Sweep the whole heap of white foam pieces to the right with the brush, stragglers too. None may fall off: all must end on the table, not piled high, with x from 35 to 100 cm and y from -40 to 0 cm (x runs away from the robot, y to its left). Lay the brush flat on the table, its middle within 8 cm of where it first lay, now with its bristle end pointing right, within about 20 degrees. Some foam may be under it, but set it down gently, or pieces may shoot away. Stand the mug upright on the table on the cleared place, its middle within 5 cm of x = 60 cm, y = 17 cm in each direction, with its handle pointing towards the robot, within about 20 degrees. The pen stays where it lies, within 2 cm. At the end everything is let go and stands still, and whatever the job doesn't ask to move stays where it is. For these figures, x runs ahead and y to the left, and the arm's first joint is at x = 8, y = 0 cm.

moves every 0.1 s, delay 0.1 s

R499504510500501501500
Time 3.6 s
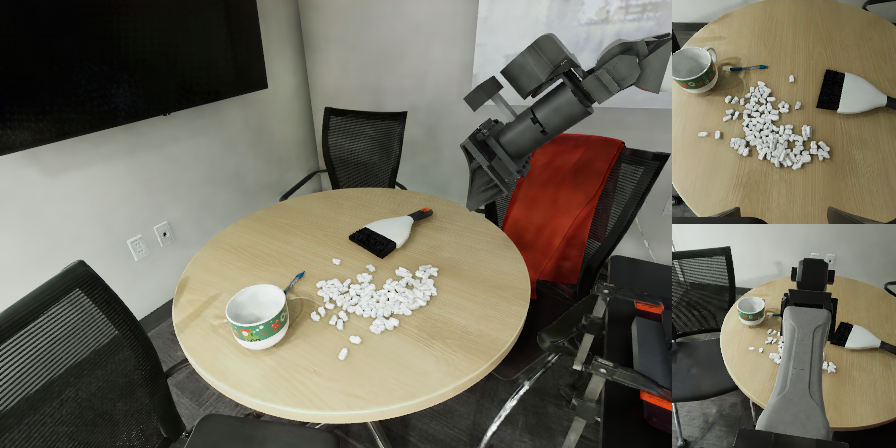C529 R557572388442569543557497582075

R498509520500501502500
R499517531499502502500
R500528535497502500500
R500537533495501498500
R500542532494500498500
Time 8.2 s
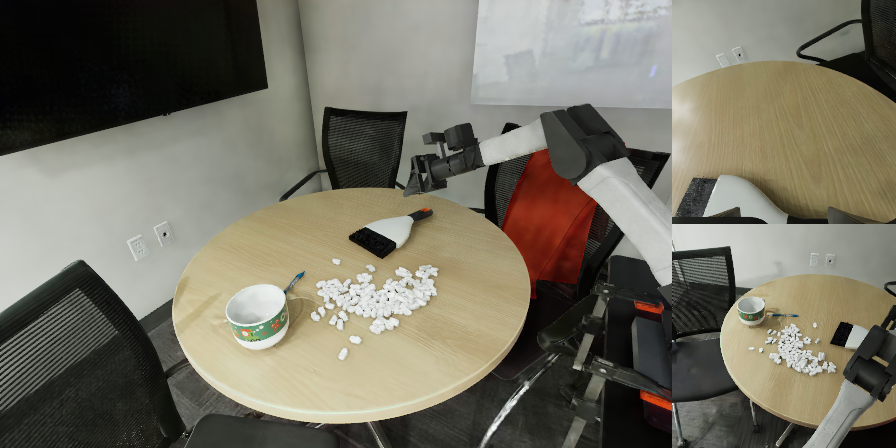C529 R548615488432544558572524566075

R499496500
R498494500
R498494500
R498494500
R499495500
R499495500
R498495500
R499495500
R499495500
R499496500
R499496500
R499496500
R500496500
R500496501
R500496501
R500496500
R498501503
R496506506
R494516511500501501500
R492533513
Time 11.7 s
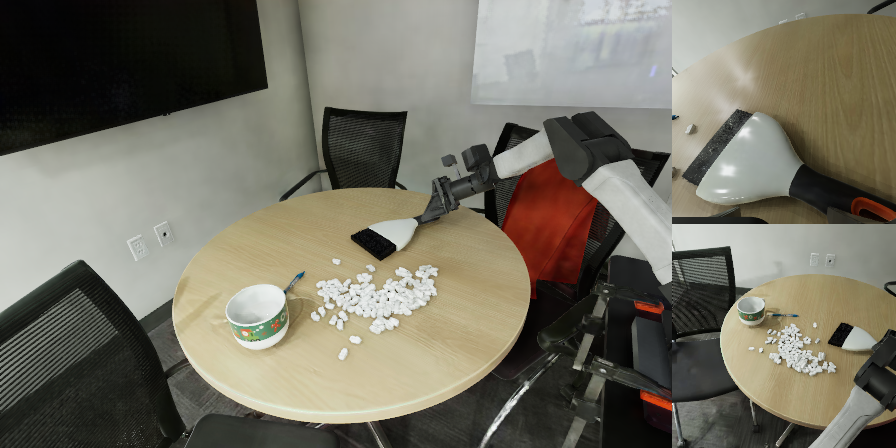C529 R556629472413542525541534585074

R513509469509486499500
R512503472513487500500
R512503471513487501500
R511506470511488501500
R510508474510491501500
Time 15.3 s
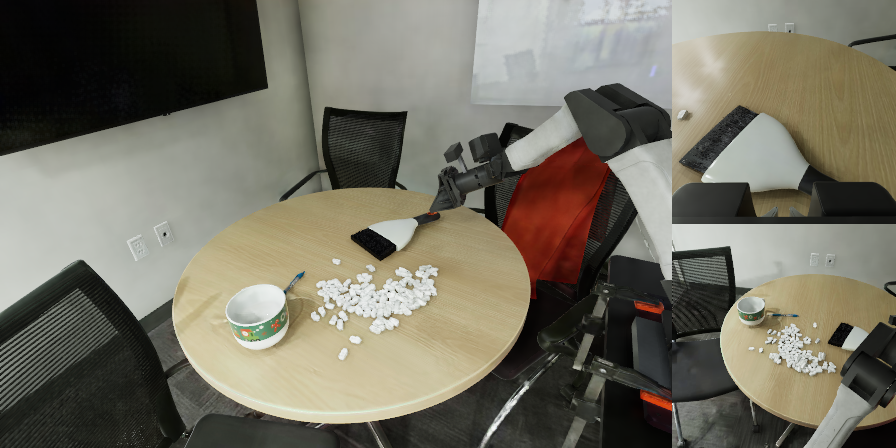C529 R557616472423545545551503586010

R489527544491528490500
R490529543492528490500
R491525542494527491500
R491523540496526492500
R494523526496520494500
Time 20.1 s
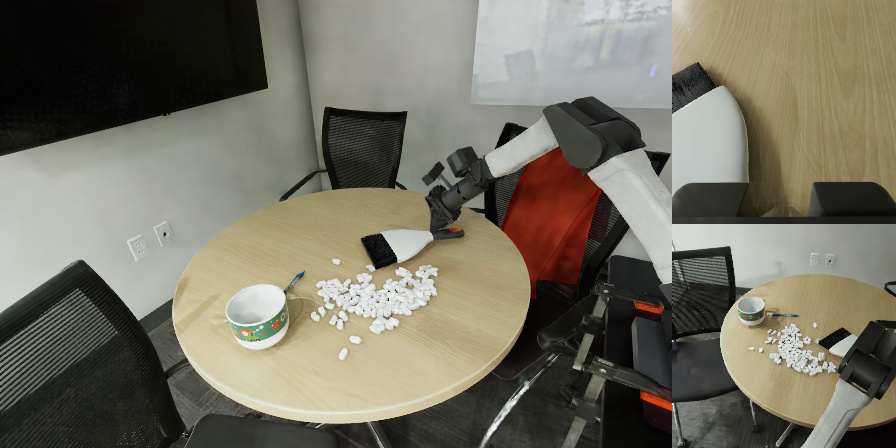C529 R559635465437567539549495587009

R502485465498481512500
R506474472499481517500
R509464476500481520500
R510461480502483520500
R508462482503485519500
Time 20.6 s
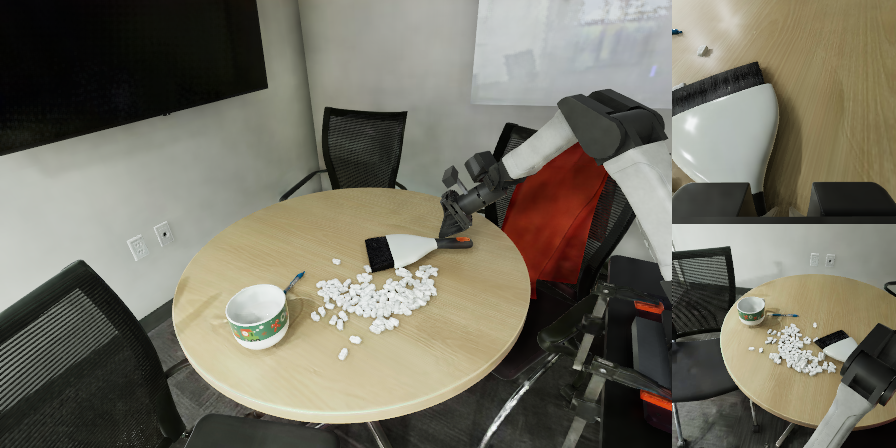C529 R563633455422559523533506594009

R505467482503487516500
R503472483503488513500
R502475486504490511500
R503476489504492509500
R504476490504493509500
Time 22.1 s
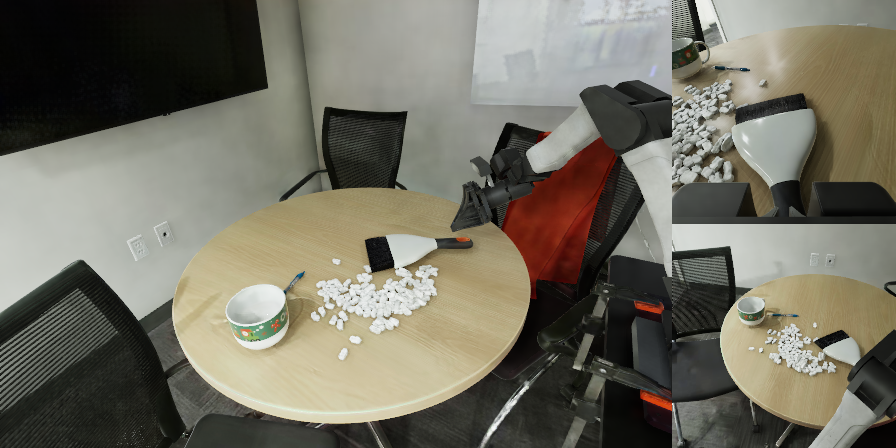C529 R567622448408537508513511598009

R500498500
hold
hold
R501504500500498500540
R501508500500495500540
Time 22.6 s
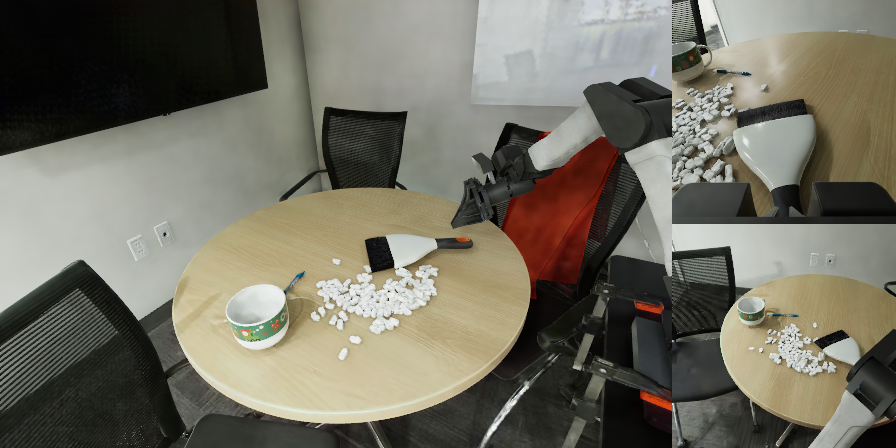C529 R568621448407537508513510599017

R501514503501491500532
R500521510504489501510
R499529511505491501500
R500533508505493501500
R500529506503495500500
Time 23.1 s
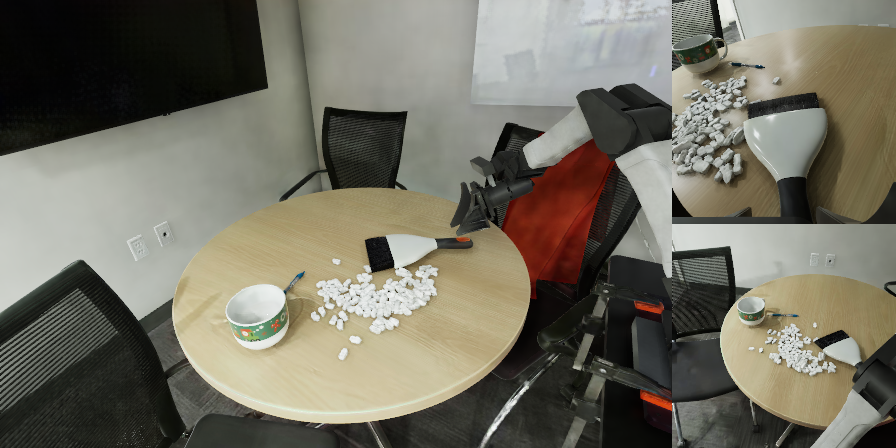C529 R569625447407537498503512599055

R499523507503496500500
R499519508502497500500
R499519507
R500521506
R501523504
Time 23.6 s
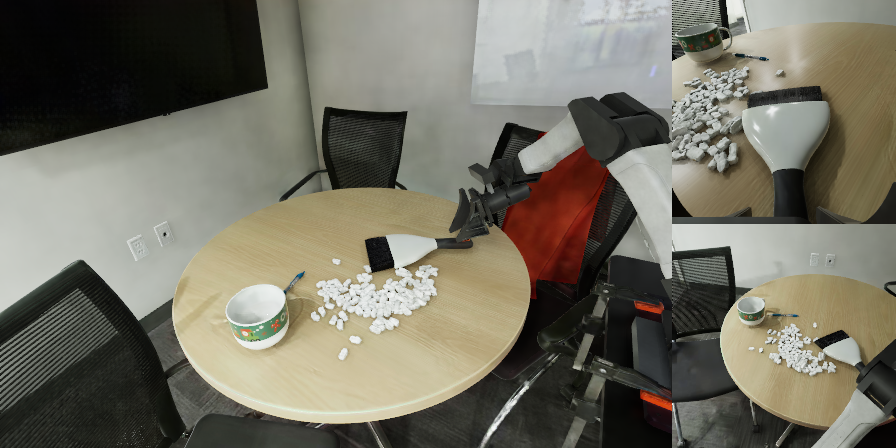C529 R569629448407536496499509600055

R501523504499499500500
R500519504
R499516504
R499514503
R499514503
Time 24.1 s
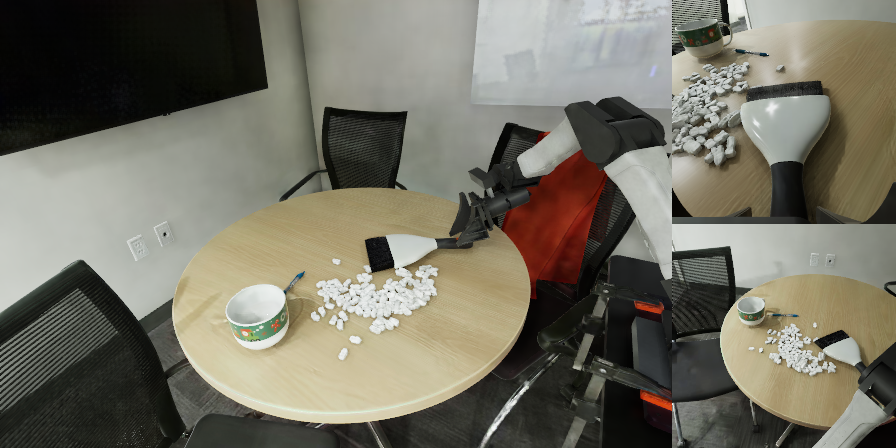C529 R569631448407536495498508600055

R499514503
R499514503
R500512501
R500507501
R500502502
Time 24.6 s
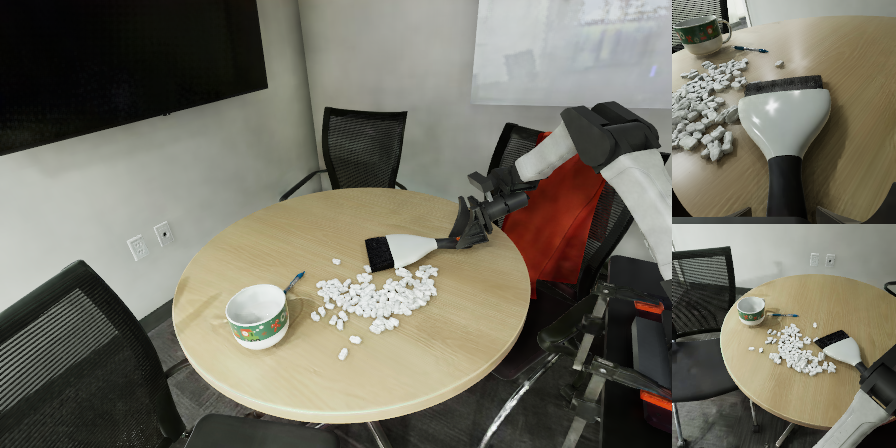C529 R569635448407536494498510599055

R500499502
hold
hold
hold
R500501500499500500495
R500501500499500499495
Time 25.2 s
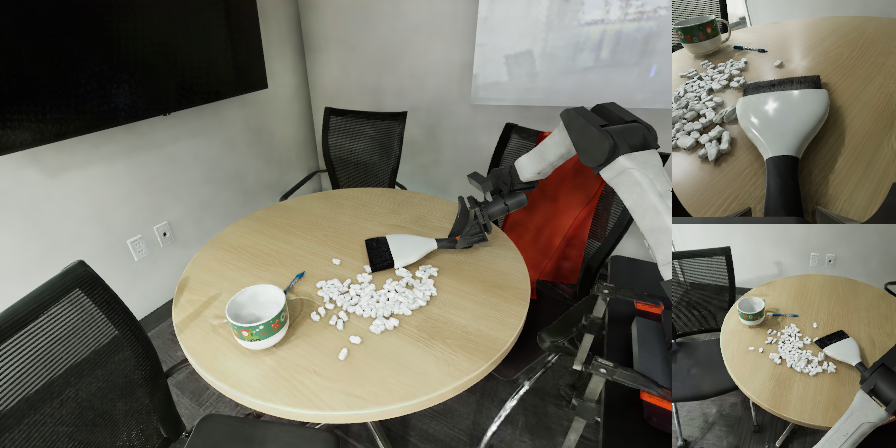C529 R569635449407536494498509600054

R500501500500500500495
R500501500500500500495
R500501499500500500495
R500501499500500500495
R500501499500500500495
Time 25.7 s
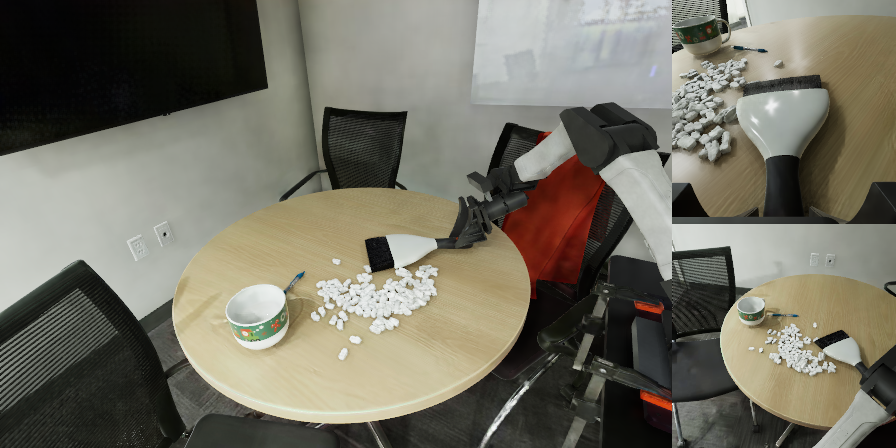C529 R569635449407536494498510599041

R500501499500500500495
R500501499500500500495
R500501499500500500495
R500501499500500500495
R500501499500500500495
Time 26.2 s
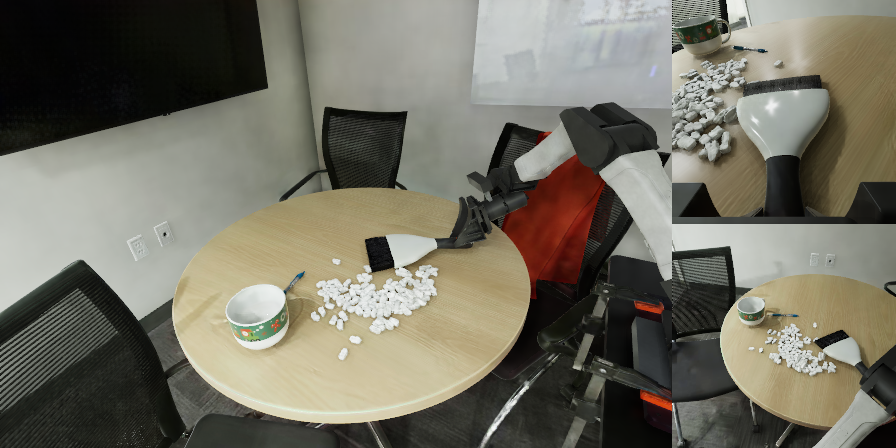C529 R569635449407536494498510600035

R500501499500500499495
R500501498499500499507
hold
R499490499499501502500
R497479498498502505500
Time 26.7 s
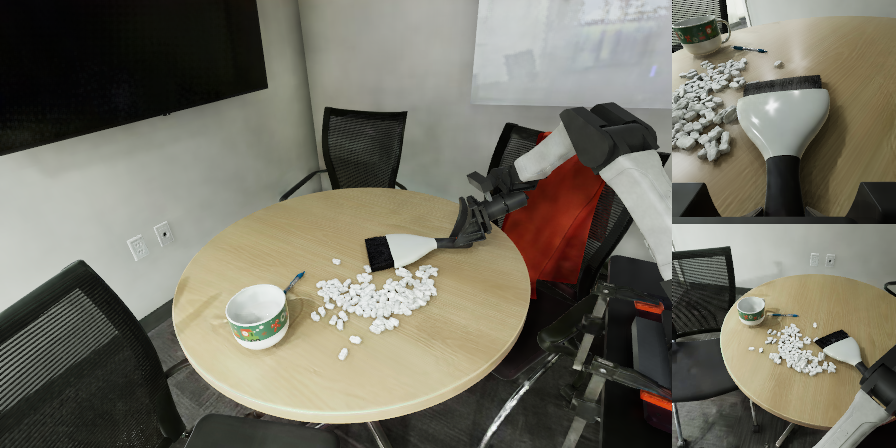C529 R569635449407536494498509600035

R493461498497504510500
R490444498496505513500
R486432497495505515500
R484424496495504516500
R483430492493502516500
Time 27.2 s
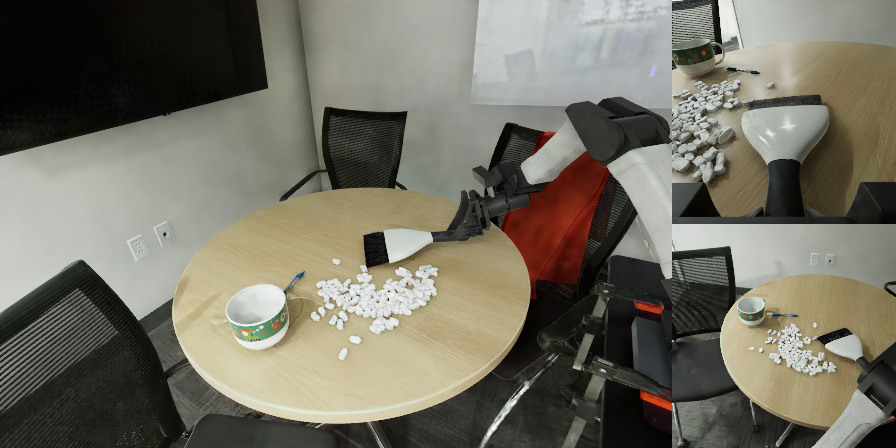C529 R566627451403526502504505600035

R484441488491501515500
R486455485488500513500
R486462482486499512500
R485464483487498512500
R485467483487498512500
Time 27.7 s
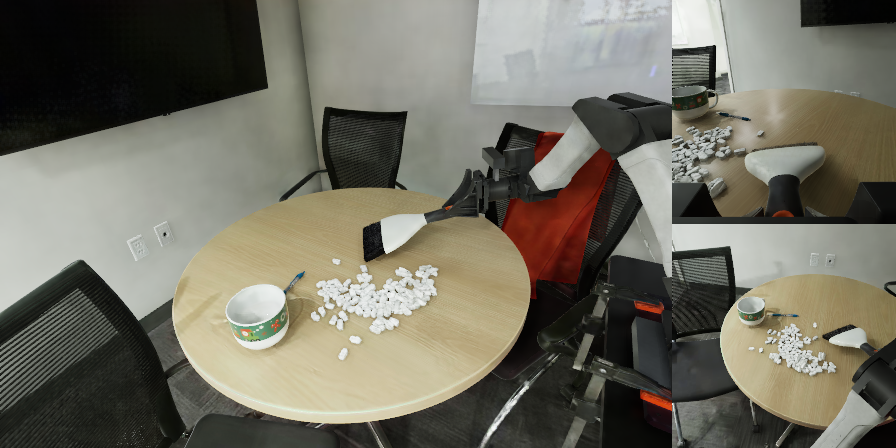C529 R562611453401506509509499600034

R486476484486498511500
R487486486483498510500
R482488487483499509500
R476482490485500509500
R465468493490502510500
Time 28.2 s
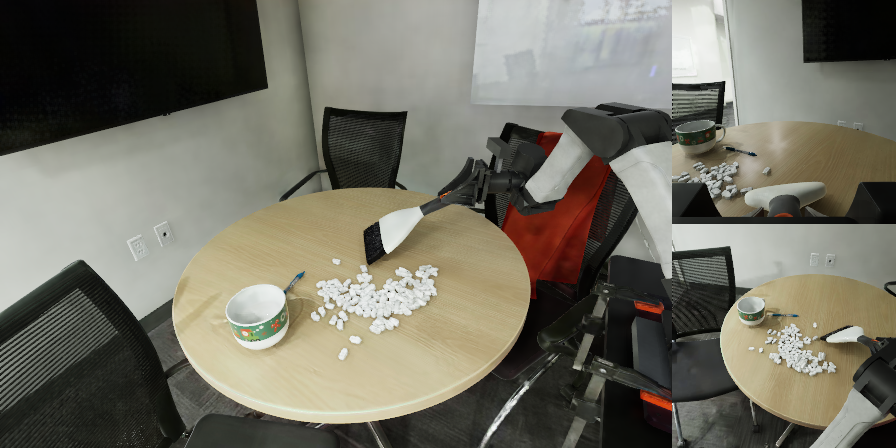C529 R557599450401490508508502600034

R458459496494503511500
R459457499498504511500
R464454503502504510500
R478458506504504508500
R489463508504503506500
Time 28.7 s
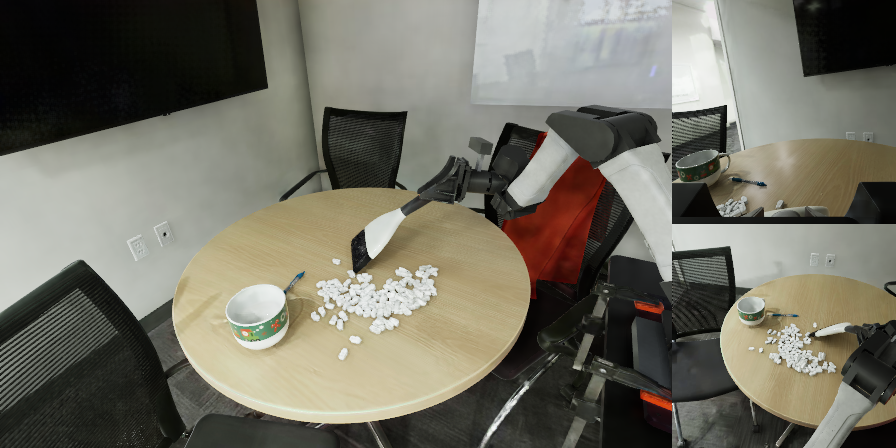C529 R543594447402482511509511599034

R495468507504503505500
R495469506505502504500
R495470505505502504500
R495470504505501504500
R496472503504501503500
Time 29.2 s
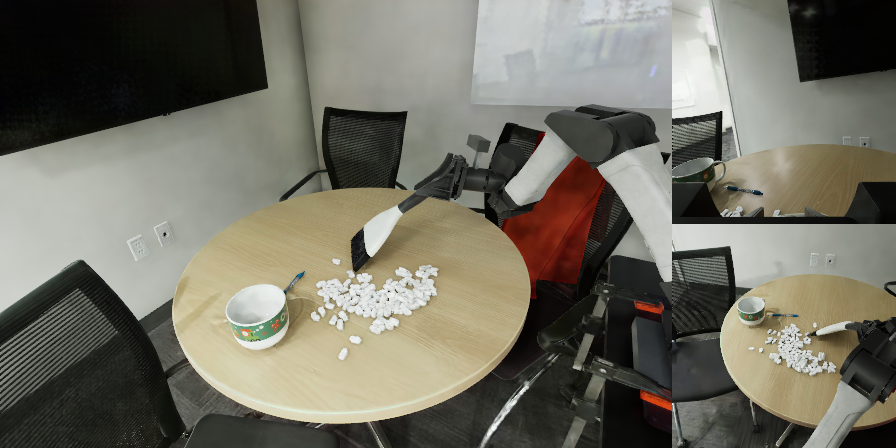C529 R543592448403481513511511599034

R497477500504500502500
R498485499503500502500
R499495499
R500502499
R500504499
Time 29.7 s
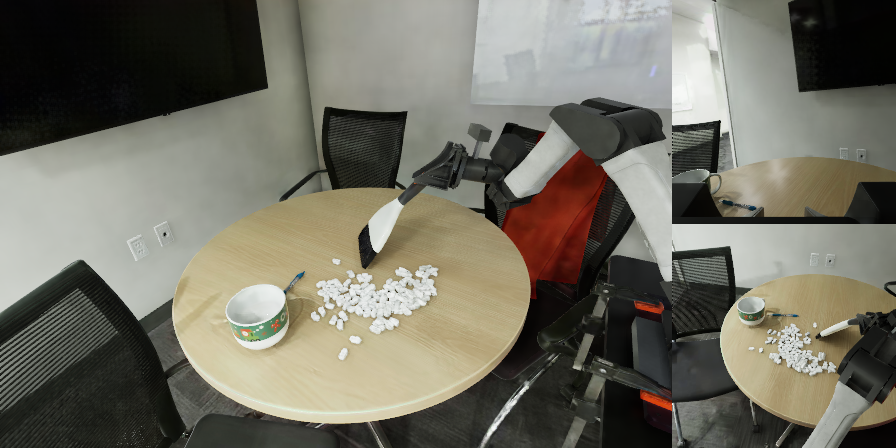C529 R542585449403477513512507599034

R500503499
R500504499
R500504499
R500505499
R500505500
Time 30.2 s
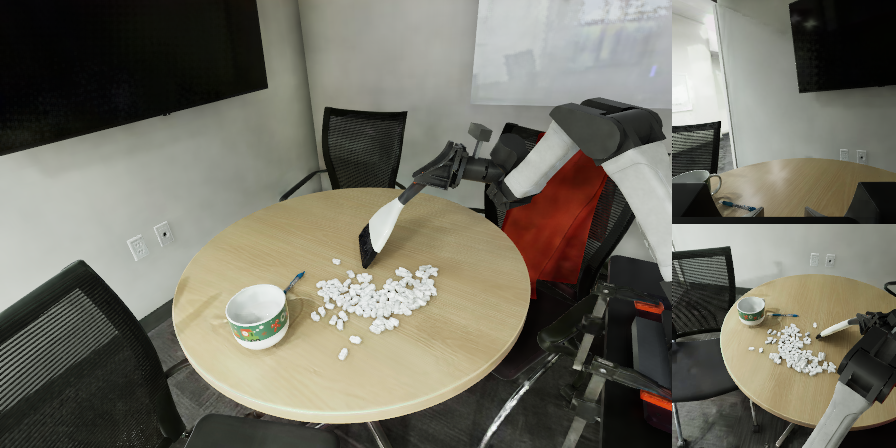C529 R542584449404477513512507599034

R500505500
R500505500
R500505500
R500505500
R500504500
R500504500
R500504500
R500504500
R495501501499500500500
R490499503500501502500
R482493505500503504500
R476490508500504507500
R472486509500505508500
R471486510500506509500
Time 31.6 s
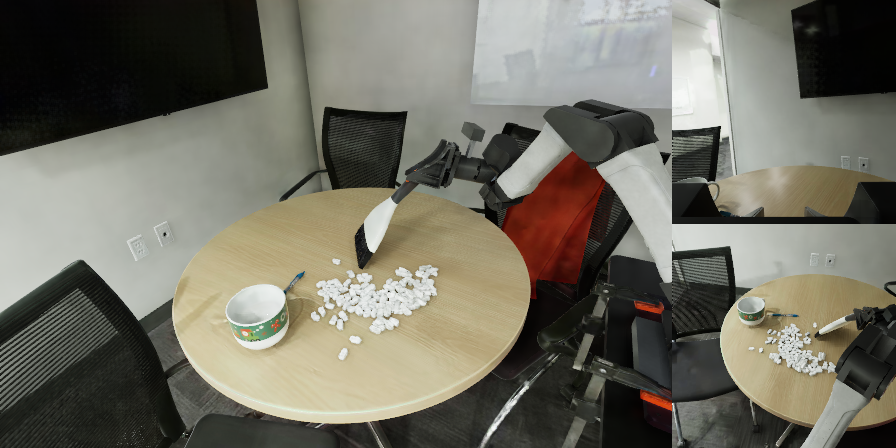C529 R536582449404473513511505599034

R471486508501506509500
R473488507501506508500
R481492507500505506500
R485494507501504505500
R487495508501504505500
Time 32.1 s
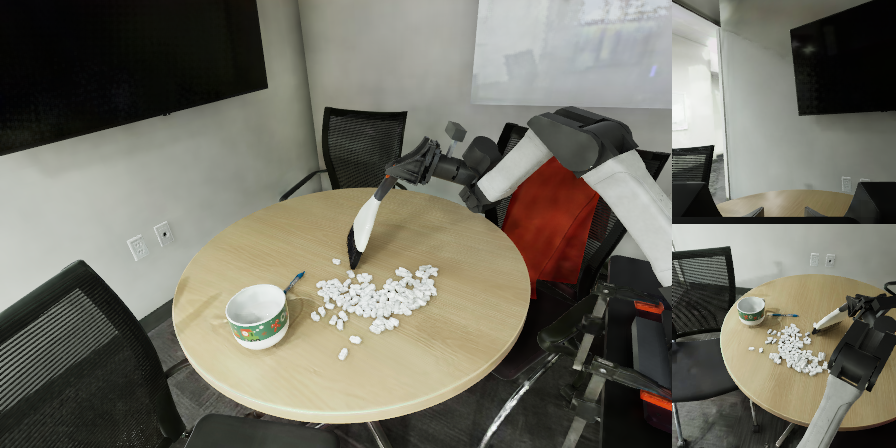C529 R525577450408465514513505599034

R487496507501504504500
R488497505501504504500
R491498504501504503500
R491500505501503503500
R491500505501503502500
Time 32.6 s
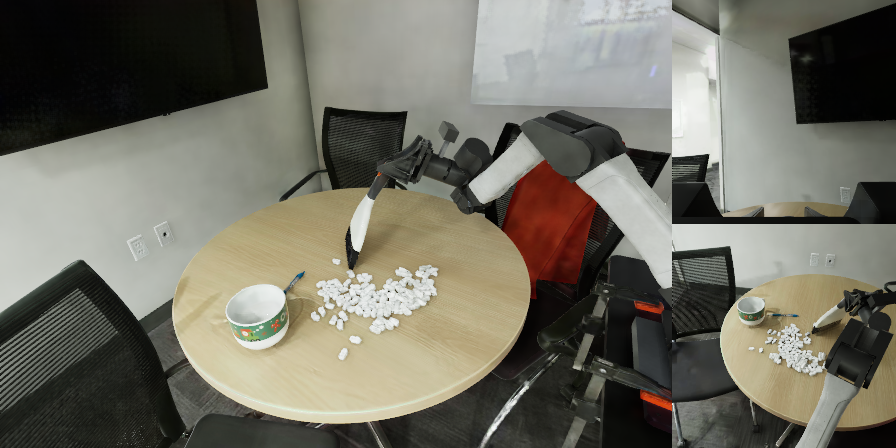C529 R520575450410460515515504599034

R491500505501503502500
R492501504501503502500
R494502504
R497503504
R498504504
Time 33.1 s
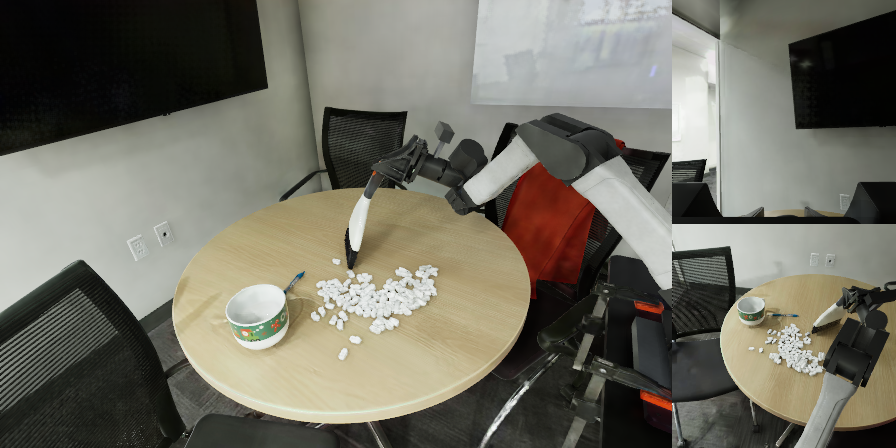C529 R517574451411458516516503599034

R498504504
R498504504
R499504504
R499504503
R499504502
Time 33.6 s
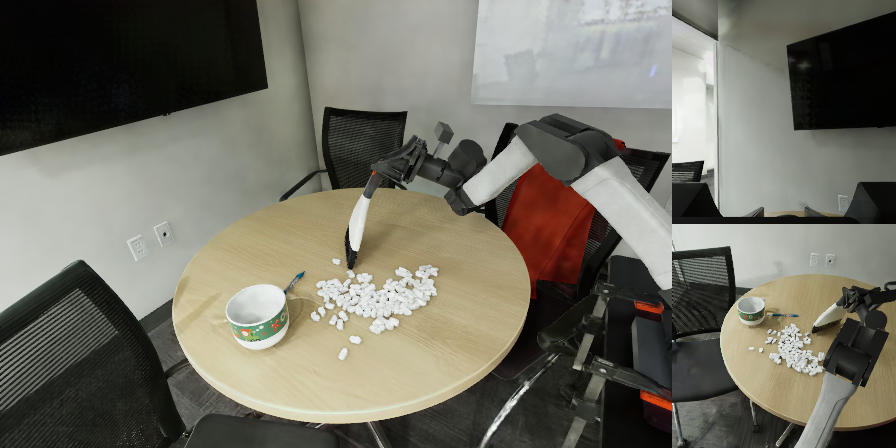C529 R517574451411457517517503598034

R499503501
R499503500
R500503500
R500503500
R500503500
R500503500
R500503500
R500503500
R500503500
R500503500
R500503500
R500503500
R500502500
R500502500
R500502500
R500502500
R500502500
R498502499
R495503499499499501500
R489501499500499503500
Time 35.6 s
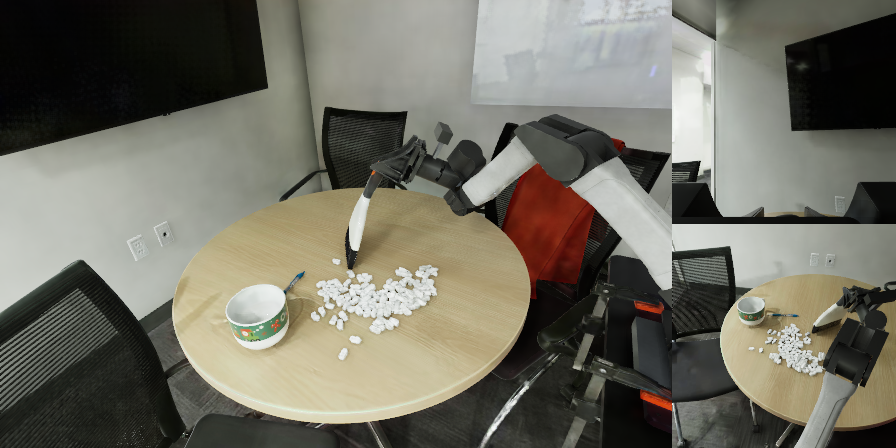C529 R517574452411457517518502598034

R484500498499499505500
R486500496498499504500
R486498495498499505500
R487497495498499505500
R488495496497499505500
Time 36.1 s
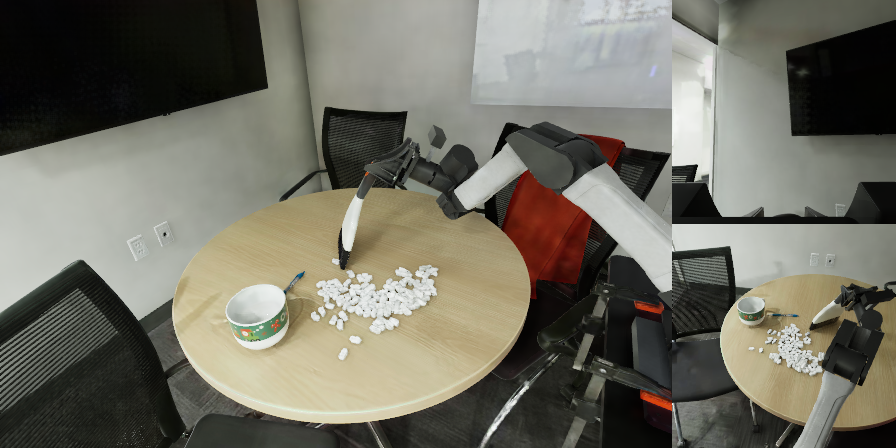C529 R512575453413453517518501598034

R489494496497499505500
R491493496497499505500
R491492497497499505500
R491491497497499505500
R491490497497499505500
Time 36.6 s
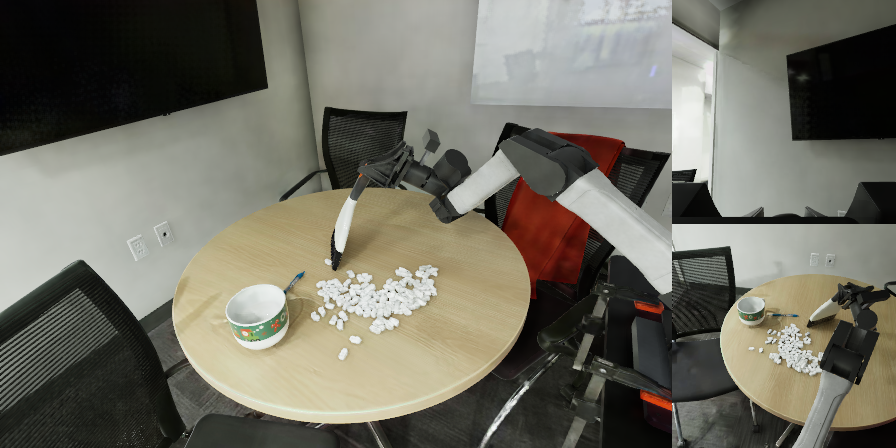C529 R509575452415451517518501598034

R494490497497499505500
R496490497497499504500
R498490498497499504500
R499490498497499504500
R499490498497499504500
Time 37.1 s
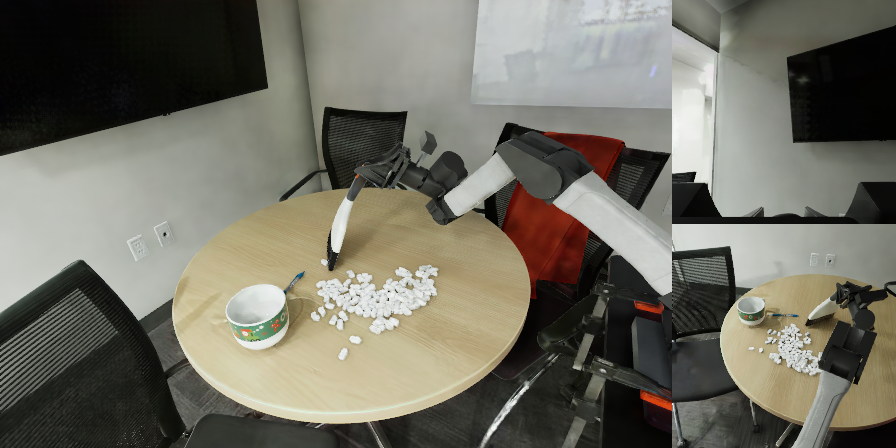C529 R507576452415450516518502598034

R499490498497499504500
R499490498498499503500
R500491498
R501491499
R501492499
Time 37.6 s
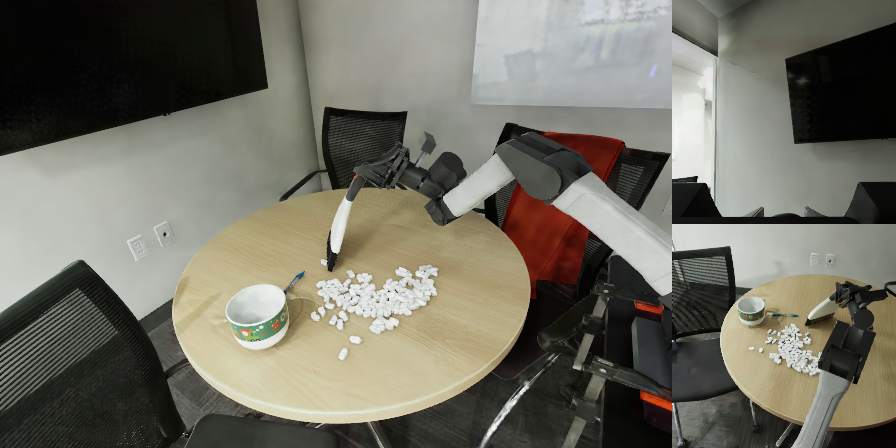C529 R507575452416449517517505598034

R501492500
R501493500
R501493500
R502494501
R502494501
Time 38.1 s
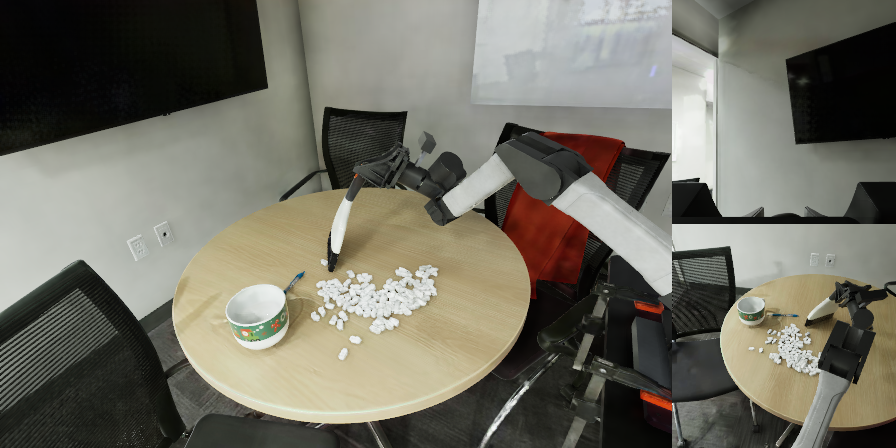C529 R506575451416449517516506598034

R502494501
R501494501
R501495501
R501495501
R501496501
R501497500
R501497500
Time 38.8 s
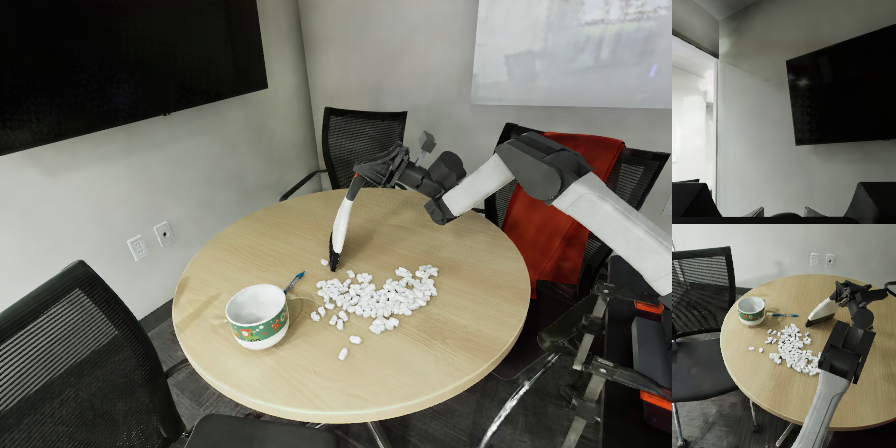C529 R506574451416448517516506598034

R501497500
R501497500
R501497500
R502491500
R503486500500501499500
R503479501500501496500
R503473501500501493500
R502476499501500490500
R501484498501499488500
R501499498501499488500
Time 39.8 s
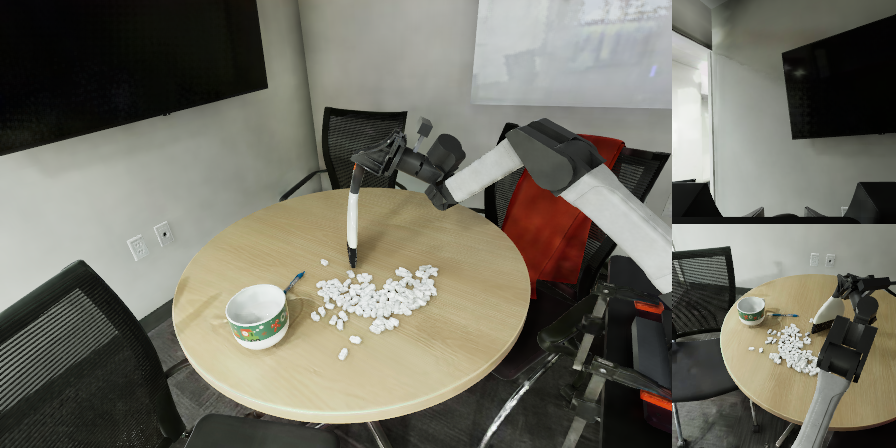C529 R505568453413455519518507598034

R502510498501499489500
R503516498501499492500
R504517497500498494500
R504515497500498496500
R504516498499498496500
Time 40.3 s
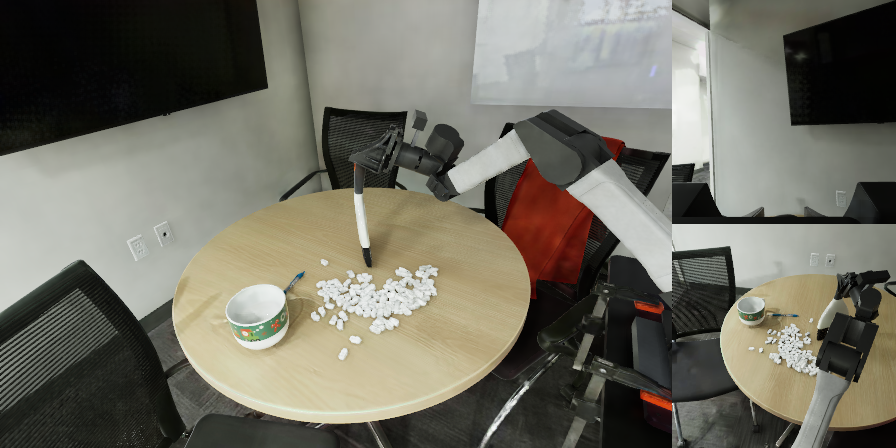C529 R505569453409462519519503598034

R504517498498499496500
R504520499498499496500
R504521499498499497500
R504519499498499497500
R504520499497499496500
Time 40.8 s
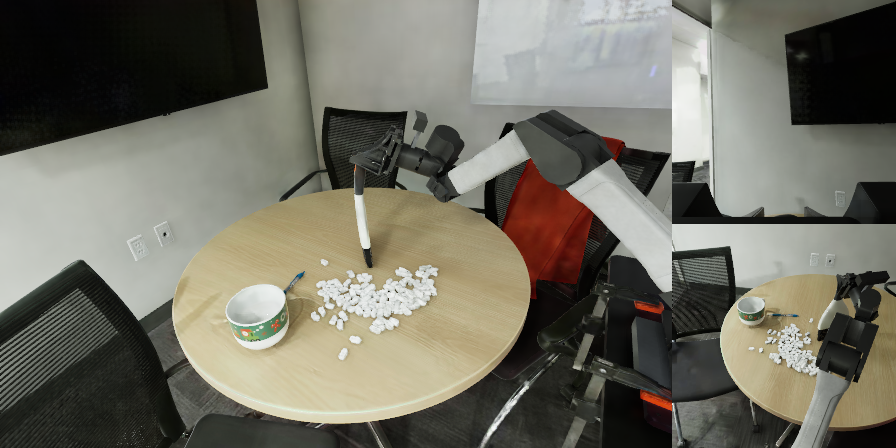C529 R505569452409462518519502598034

R504522500497499496500
R504520500497499496500
R503519500497498496500
R503519500497498497500
R503518500497499497500
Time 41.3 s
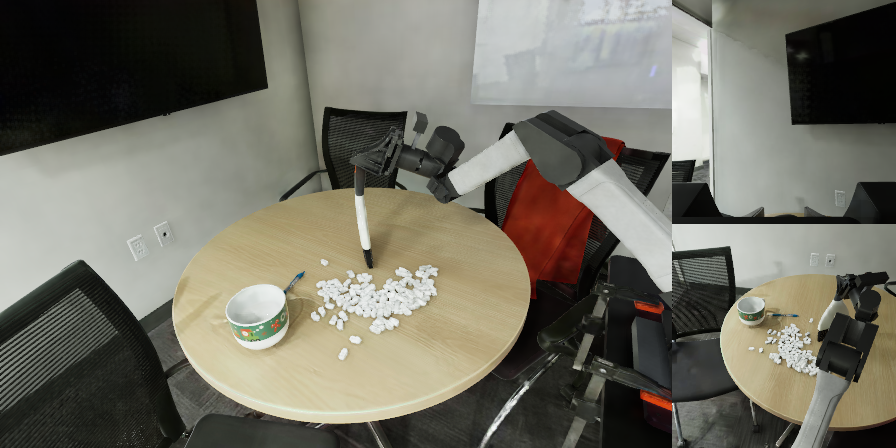C529 R505570452409462518518502598034

R503517501497499497500
R502517502496499497500
R502516502496499497500
R501516502496500497500
R501515502497500497500
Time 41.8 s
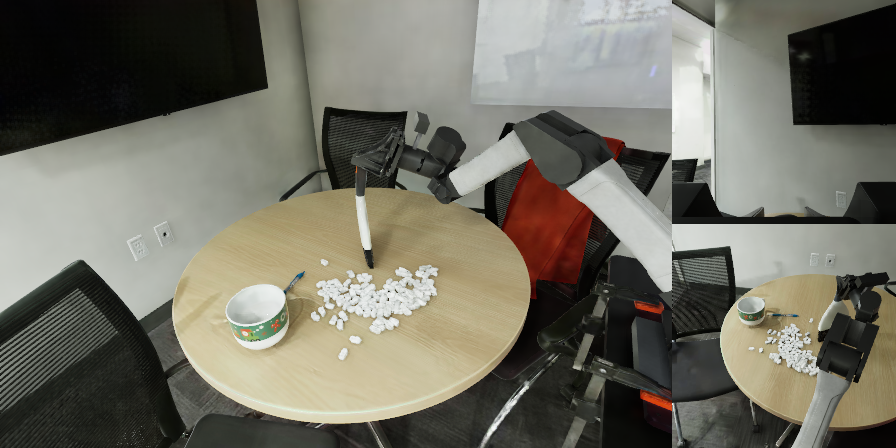C529 R506570452409462517518501598034

R500515501497500497500
R500515501497500497500
R500515501497500497500
R499515501497499497500
R499515501497499497500
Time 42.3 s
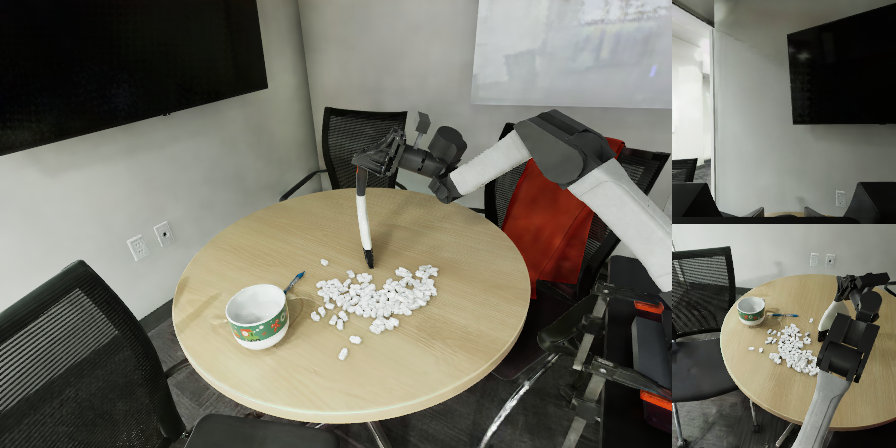C529 R506570452409462517518501598034

R499515501497499497500
R503515502497500498500
R508516502497500498500
R517517502497500498500
R521519503497499498500
R517518503496499498500
R514519502496499498500
R512518500496499498500
